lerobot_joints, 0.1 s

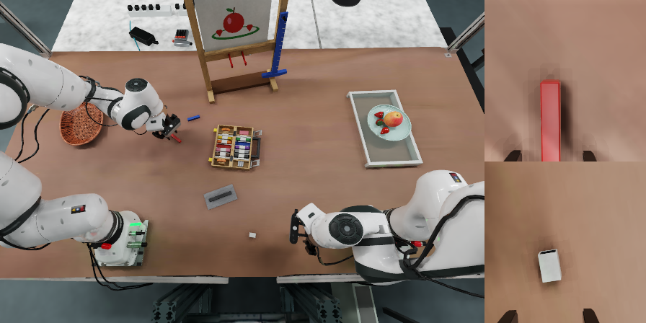R joints 91 -14 5 -172 3 158 13, -31 -216 75, 0 0 -100, 99 -16 0, 47. L joints 13 20 -27 -142 27 159 90, 443 381 15, 0 0 -100, -78 63 0, 45. Camera -58 18 928, 36 1 -93, 0 -100 -1
{"right_j1.pos": 90.7, "right_j2.pos": -13.6, "right_j3.pos": 5.2, "right_j4.pos": -171.6, "right_j5.pos": 2.9, "right_j6.pos": 158.2, "right_j7.pos": 13.2, "right_grip.pos": 53, "left_j1.pos": 13.0, "left_j2.pos": 20.5, "left_j3.pos": -27.0, "left_j4.pos": -142.5, "left_j5.pos": 27.1, "left_j6.pos": 159.1, "left_j7.pos": 90.0, "left_grip.pos": 50}

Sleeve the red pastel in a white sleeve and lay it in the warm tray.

{"right_j1.pos": 91.2, "right_j2.pos": -11.3, "right_j3.pos": 5.5, "right_j4.pos": -170.6, "right_j5.pos": 3.4, "right_j6.pos": 160.1, "right_j7.pos": 13.6, "right_grip.pos": 53, "left_j1.pos": 13.0, "left_j2.pos": 20.5, "left_j3.pos": -27.0, "left_j4.pos": -142.5, "left_j5.pos": 27.1, "left_j6.pos": 159.1, "left_j7.pos": 90.0, "left_grip.pos": 49}
